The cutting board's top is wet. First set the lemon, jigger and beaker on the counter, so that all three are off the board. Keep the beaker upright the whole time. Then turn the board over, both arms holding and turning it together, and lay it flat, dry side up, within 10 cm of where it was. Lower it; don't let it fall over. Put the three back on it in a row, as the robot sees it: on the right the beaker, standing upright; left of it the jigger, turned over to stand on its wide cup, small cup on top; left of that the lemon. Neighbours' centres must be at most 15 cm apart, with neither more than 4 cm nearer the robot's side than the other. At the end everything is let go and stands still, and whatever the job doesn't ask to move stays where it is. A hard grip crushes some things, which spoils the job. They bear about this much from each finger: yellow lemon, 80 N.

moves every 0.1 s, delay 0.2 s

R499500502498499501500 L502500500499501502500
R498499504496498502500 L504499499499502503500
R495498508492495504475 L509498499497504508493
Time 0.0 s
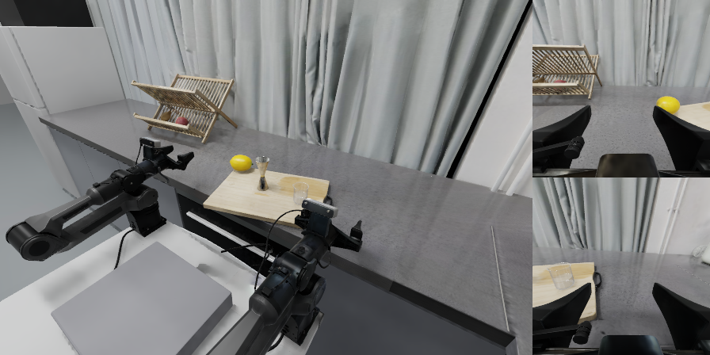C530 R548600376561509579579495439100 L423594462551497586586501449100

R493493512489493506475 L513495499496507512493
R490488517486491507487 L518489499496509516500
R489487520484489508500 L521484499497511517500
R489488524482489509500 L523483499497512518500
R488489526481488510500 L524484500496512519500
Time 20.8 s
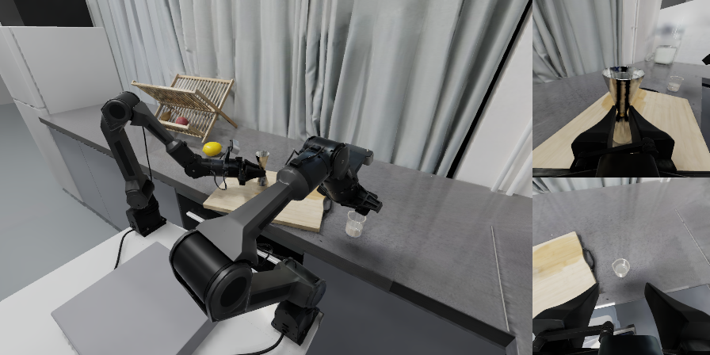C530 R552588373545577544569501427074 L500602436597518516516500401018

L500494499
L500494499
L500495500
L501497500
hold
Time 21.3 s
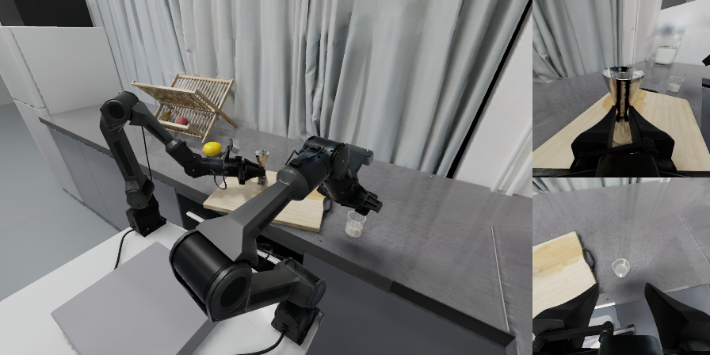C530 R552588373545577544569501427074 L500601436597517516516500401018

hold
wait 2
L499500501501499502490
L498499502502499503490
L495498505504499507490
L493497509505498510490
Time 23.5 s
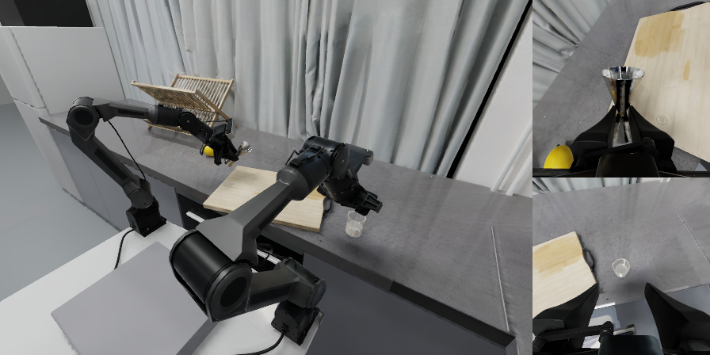C530 R552588373545577544569501427074 L472599459560574531499540408018

L473518512498503520490
L471520513498504521490
L466522516498504523490
L469521513497504521490
L467521513496505522490
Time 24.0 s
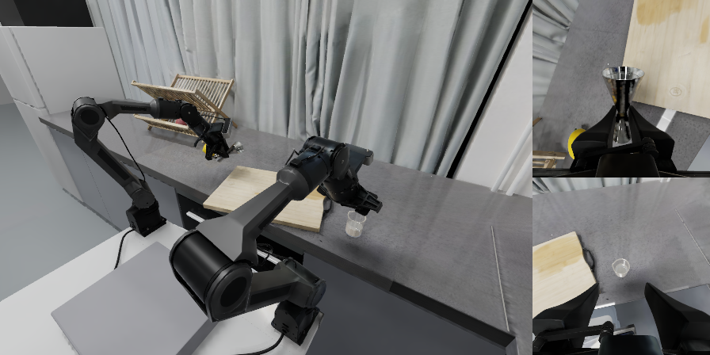C530 R552588373545577544569501427074 L463600467545583533487543411018

L464522515496505524490
L466521512495504522490
L464522513495504523490
L461523514494505524490
L463523512494504522490
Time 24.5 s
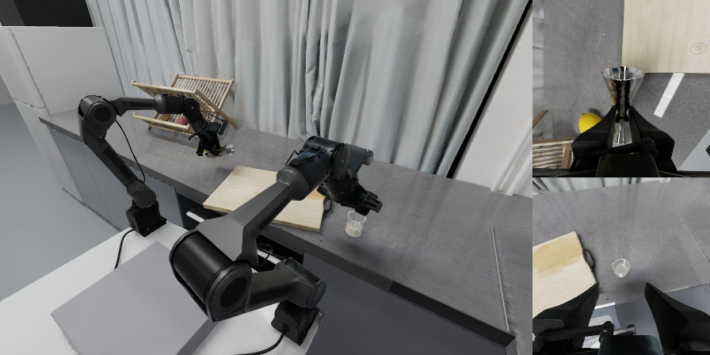C530 R552588373545577544569501427074 L452603476527590534473541413018

L463526510494504521490
L466528507493503520490
L468528505492503519490
L474524499492502515490
L478523496492501513490
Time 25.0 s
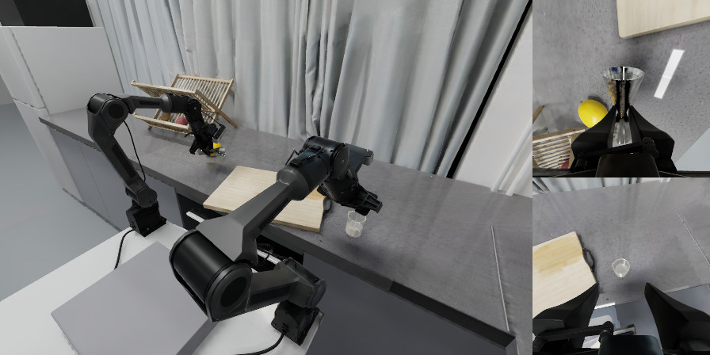C530 R552588373545577544569501427074 L441608485511593534460536415018

L481524494492501511490
L481525493492501511490
L482525492493501510490
L483524490492500510490
L484524489492500509490
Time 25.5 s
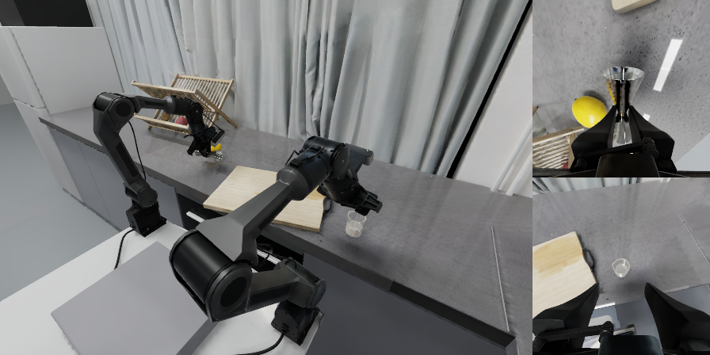C530 R552588373545577544569501427074 L437611488505594534456533416018

L485525488492499508490
L486525487492499508490
L486523487492499508490
L486521487492499507490
L486519486492499507522
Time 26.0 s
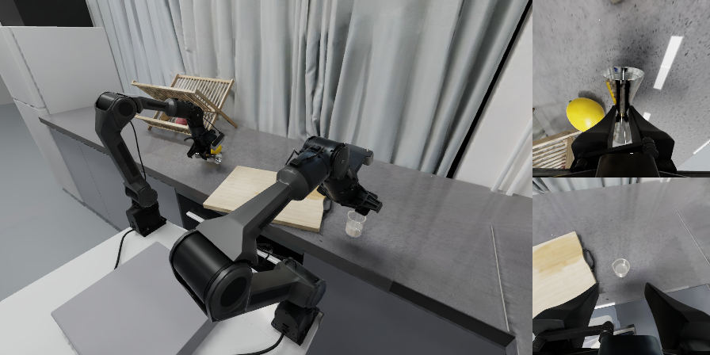C530 R552588373545577544569501427074 L437614489503594534455532417018

L486518486492499507521
L486517486492499507514
L486517485491499508500
L486517485491499508500
L487515486492499507500
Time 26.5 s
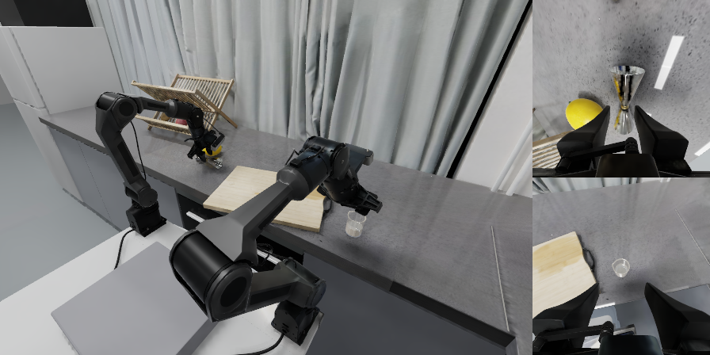C530 R552588373545577544569501427074 L437615489504594535454532417037

L490510490495499505500
L494505494497499503500
L497503497
L499501498
hold
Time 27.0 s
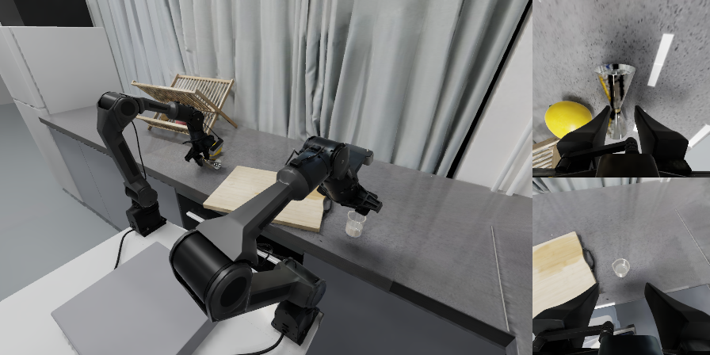C530 R552588373545577544569501427074 L433619486498596529453524415037

hold
hold
hold
R500500501499498498500 L500496499
R501500501499497497500 L500492498
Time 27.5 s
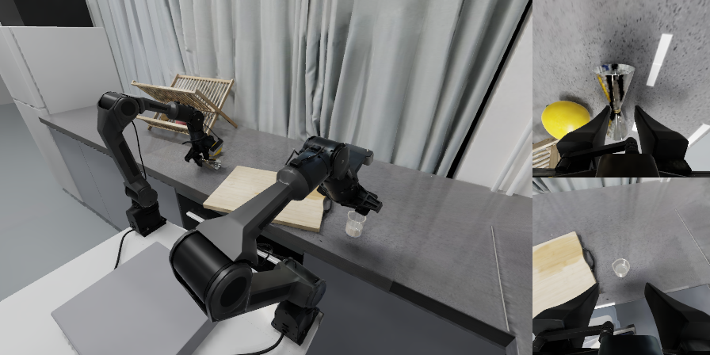C530 R552588373545577544569501427074 L433619486497596528454524414037

R503501502497493493488 L501482494
R504501503496489490488 L503472491501501499500
R505502505495486486494 L507467481502504496540
R504503505494484484500 L510468472503507493540
R503502504496488488500 L509478476502506494536
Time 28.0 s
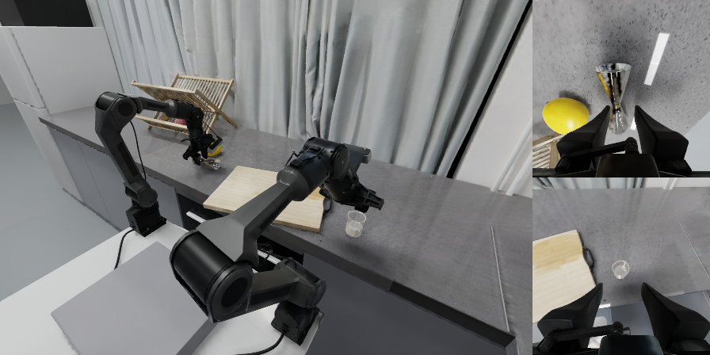C530 R553588374547576545574494433063 L432615483495596527454522414045

R503501504496489488500 L509489470502509492516
R503501504496488488500 L509497463502511491506
R502501504496488487500 L511499460502512490500
R502501505495487486500 L514500461503513488500
R502501506496488487500 L515502460503514486500
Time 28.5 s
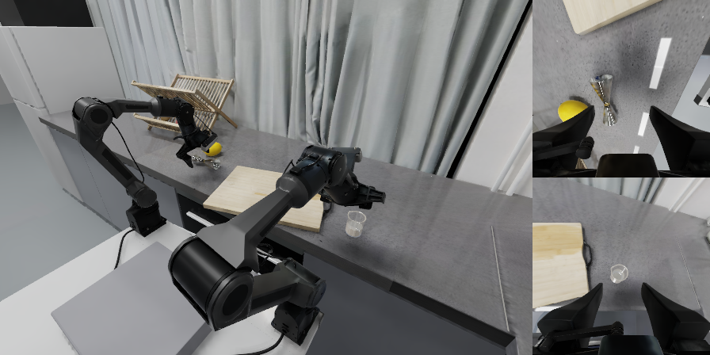C530 R555589375550572548582478447062 L434608471506595530448528419088

R502501505496488487500 L514503463503514486500
R502501506496487486500 L515505463503515485500
R502501507495486484500 L516506461503516484500
R501500507497488487500 L515505469502513486500
R500499507496487486500 L517507470502514485500
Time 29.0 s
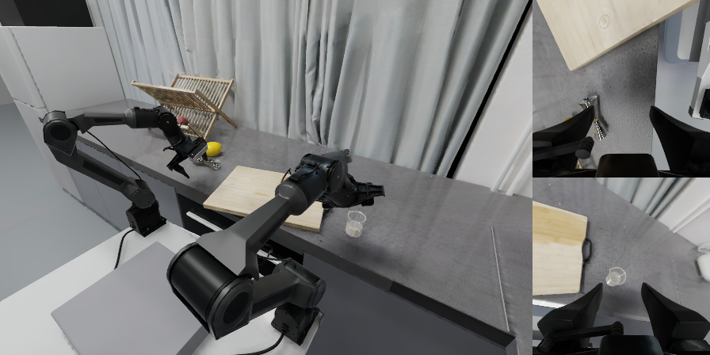C530 R555590377553567552585461464062 L436610454526592530439539431088

R500499508495485484500 L519508469503515482500
R500500510495484482500 L523512468504518480500
R499500511495483481500 L525513471504518479500
R498500512495483481500 L529511477505517478500
R498500511495483480500 L531510480506516478500
